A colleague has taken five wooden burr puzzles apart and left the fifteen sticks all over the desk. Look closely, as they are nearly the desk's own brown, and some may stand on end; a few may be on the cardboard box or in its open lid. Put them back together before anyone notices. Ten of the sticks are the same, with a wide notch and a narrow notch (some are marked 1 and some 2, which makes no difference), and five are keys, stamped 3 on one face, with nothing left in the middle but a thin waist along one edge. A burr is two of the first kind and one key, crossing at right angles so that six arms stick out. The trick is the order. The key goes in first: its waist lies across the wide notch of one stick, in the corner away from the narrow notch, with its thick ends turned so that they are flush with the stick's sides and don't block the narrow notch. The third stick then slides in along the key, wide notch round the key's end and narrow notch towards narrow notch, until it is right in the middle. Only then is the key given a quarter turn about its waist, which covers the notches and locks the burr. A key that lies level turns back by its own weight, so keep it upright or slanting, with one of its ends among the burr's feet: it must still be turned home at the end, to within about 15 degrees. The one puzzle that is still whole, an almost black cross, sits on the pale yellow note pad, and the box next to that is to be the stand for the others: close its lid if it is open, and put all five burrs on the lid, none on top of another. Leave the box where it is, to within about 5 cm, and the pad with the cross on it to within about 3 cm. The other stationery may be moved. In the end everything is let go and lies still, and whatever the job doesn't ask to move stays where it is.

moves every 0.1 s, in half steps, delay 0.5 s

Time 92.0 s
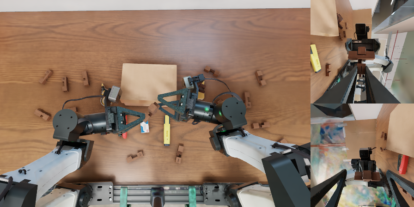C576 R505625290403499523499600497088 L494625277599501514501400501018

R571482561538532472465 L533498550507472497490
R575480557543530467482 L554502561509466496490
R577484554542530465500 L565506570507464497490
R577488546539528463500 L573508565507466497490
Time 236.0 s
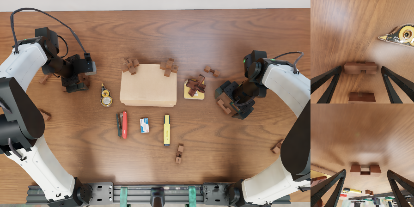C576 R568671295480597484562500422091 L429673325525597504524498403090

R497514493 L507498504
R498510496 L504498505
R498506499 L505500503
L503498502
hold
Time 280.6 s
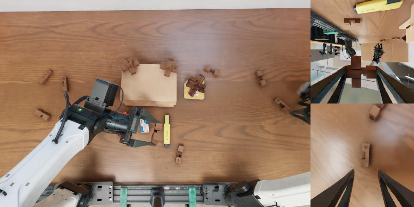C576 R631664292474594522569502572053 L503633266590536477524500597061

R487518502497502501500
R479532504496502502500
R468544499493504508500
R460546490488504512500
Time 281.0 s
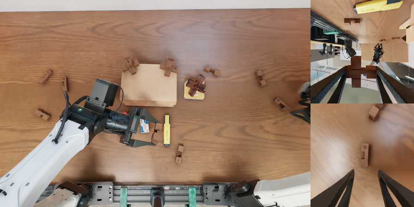C576 R631664292474594523570502572053 L503633266590536477524500597061

R457548493491504511500
R461550495491502511500
R460550492490502513500
R463546492491502511500
R468540490492502509500
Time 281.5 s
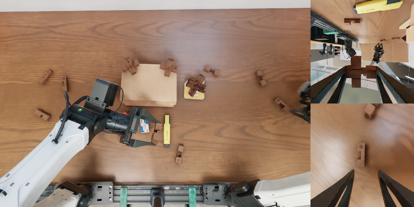C576 R632666293477594525571499571053 L503633266590536477524500597061

R475532492492502509500
R482526491493504508500
R484526492494504506500
R484526492494502506500
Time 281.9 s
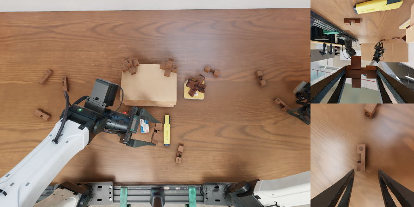C576 R631669294478594526571498570053 L503633266590536477524500597061

R478526489493502508500
R478526487490502508500
R478526487490502508500
R478526487490502508500
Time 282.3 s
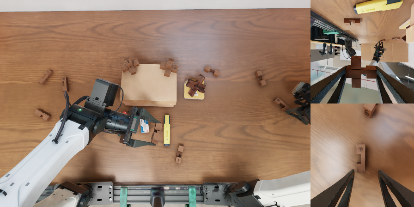C576 R632669295479594527572497570053 L503633266590536477524500597061

R478524487490502508500
R482520491494500506500
R489510496
R494502499
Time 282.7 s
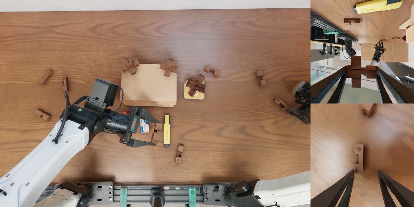C576 R632669295479594527572496569053 L503633266590536477524500597061

hold
hold
hold
R500500500498500499460
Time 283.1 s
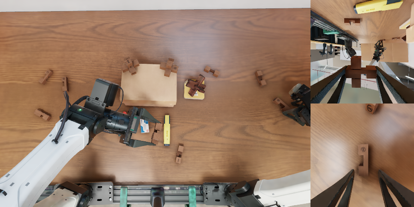C576 R629672293476594524573501569053 L503633266590536477524500597061

R500500500498500499460
R502500501500500500468
R503500499500500500483
R503500499500500500483
R503500499500500500483
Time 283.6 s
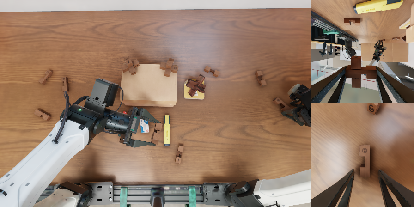C576 R629673293476594524573501569033 L503633266590536477524500597061

R502490501
R502480501
R503458502
R507436504
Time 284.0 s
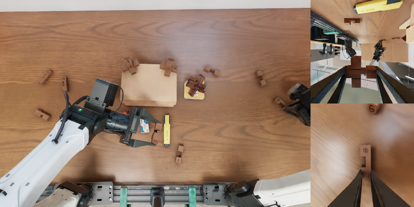C576 R629673293476594524573501569018 L503633266590536477524500597061

R500414512503500495490
R491398515503502495490
R472386523507500492490
R464384532512498488490
R447384534513496487490
R433388530512496488490
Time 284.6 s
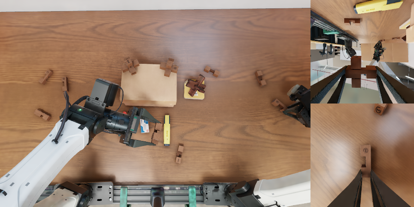C576 R626670291471594519572509569018 L503633266590536477524500597061

R417392522510496492490
R406402513507496492490
R409418504505496496490
R417432499505496496490
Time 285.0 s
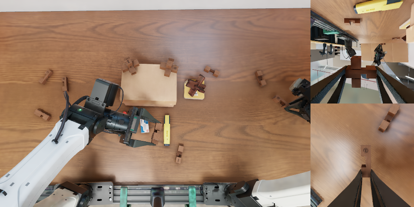C576 R618657293471594517570509571018 L503633266590536477524500597061

R428440496
R425444492504498498490
R423444489505496499490
R423444489505496499490
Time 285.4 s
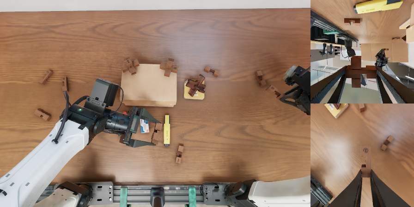C576 R603642297473595518566504575018 L503633266590536477524500597061

R422446486505496499490
R423448484505496499490
R425450481504496500490
R425452478506496501490
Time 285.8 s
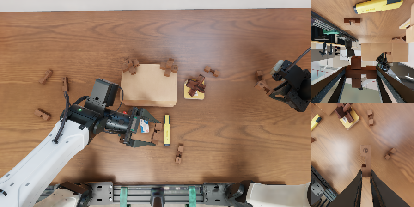C576 R591635297474595518563503578018 L503633266590536477524500597061

R421454476506496501490
R422454474506496501490
R423456470506496501490
R425458466506496501490
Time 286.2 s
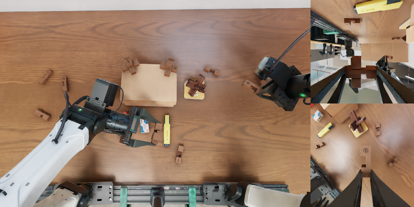C576 R577629296473595517558502581018 L503633266590536477524500597061

R426460465505496503490
R427462463507496504490
R428464461506496506490
R429466459506496506490
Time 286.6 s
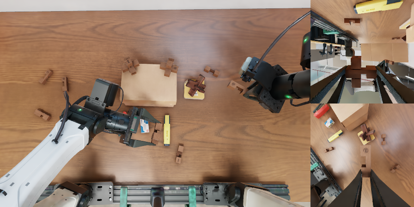C576 R564623293472594518553500585018 L503633266590536477524500597061

R427468458506496506490
R426472456506494506490
R428472457506494506490
R429476459507496509490
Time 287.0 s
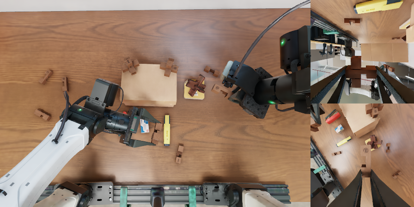C576 R551619289469594518548499588018 L503633266590536477524500597061

R428480461508496510490
R429484462508496510490
R430490460507496511490
R433494460505496510490
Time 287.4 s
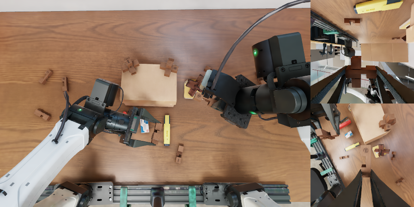C576 R537615282466593516541499591018 L503633266590536477524500597061

R442498460504498509490
R463494473505500508490
R475498476502500504490
R482498475502498504490
